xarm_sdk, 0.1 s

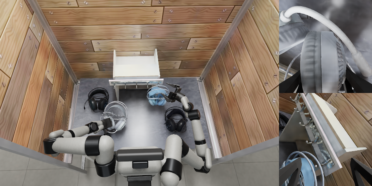R 463 -180 419, 64 75 -16, 64 -40 65, 74. L 331 228 125, 40 -22 -89, -23 92 -33, 51. Camera -105 16 1394, 48 -2 -88, -2 -100 2
right.set_servo_cartesian([463.1, -180.3, 418.9, 104.0, -47.7, 129.3])
right.set_gripper_position(695)
left.set_servo_cartesian([331.0, 227.7, 124.7, -159.7, 18.2, -159.4])
left.set_gripper_position(486)

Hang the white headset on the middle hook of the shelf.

right.set_servo_cartesian([462.8, -180.7, 430.9, 106.3, -48.8, 130.6])
right.set_gripper_position(702)
left.set_servo_cartesian([334.4, 217.8, 127.6, -157.7, 21.7, -159.3])
left.set_gripper_position(103)
